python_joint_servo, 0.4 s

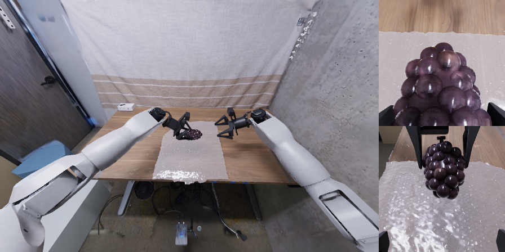R joints -39 -34 30 83 -21 -21 76, 653 -100 196, 2 92 -40, 100 -2 0, 89. L joints 58 41 -62 -82 33 22 62, 659 54 158, 0 -79 -61, -100 0 0, 74. Torso joints -275. Base. Camera 155 61 639, 77 0 -64, 0 -100 0
right.servo_j([-0.673, -0.602, 0.519, 1.452, -0.374, -0.374, 1.319])
right.gripper.move(0.089)
left.servo_j([1.017, 0.722, -1.087, -1.435, 0.576, 0.386, 1.087])
left.gripper.move(0.074)
torso.move(-0.275)
base.move(0.000, 0.000, 0.000)

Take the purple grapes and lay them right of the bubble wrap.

right.servo_j([-0.685, -0.596, 0.529, 1.434, -0.371, -0.371, 1.338])
left.servo_j([1.017, 0.715, -1.091, -1.448, 0.573, 0.395, 1.078])
left.gripper.move(0.034)
